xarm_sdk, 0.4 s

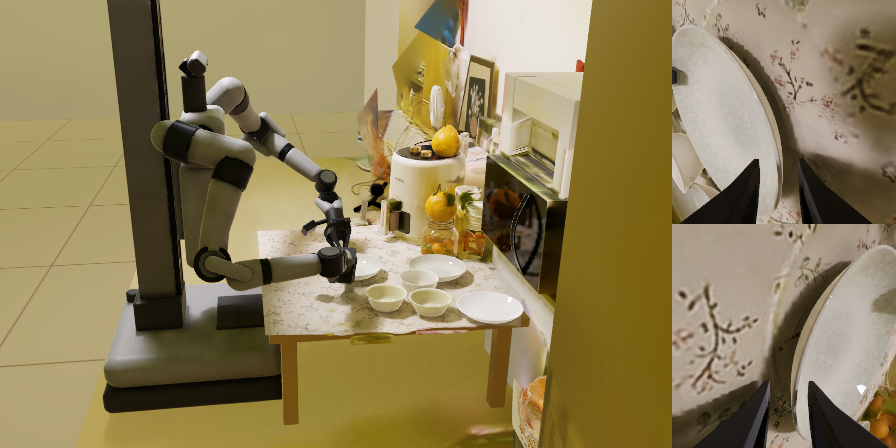R 373 -78 30, 24 66 -72, 24 67 70, 24. L 387 88 35, 11 -68 -72, -11 71 -69, 24. Camera 104 -1805 825, 13 93 -34, 99 -14 0
right.set_servo_cartesian([372.8, -78.4, 29.6, 135.7, 0.0, 160.3])
right.set_gripper_position(227)
left.set_servo_cartesian([386.5, 88.3, 35.4, -136.2, -0.1, -171.0])
left.set_gripper_position(224)

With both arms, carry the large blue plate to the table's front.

right.set_servo_cartesian([378.1, -69.0, 23.5, 135.5, 0.0, 159.9])
right.set_gripper_position(0)
left.set_servo_cartesian([390.4, 78.5, 26.7, -136.0, 0.0, -170.5])
left.set_gripper_position(0)
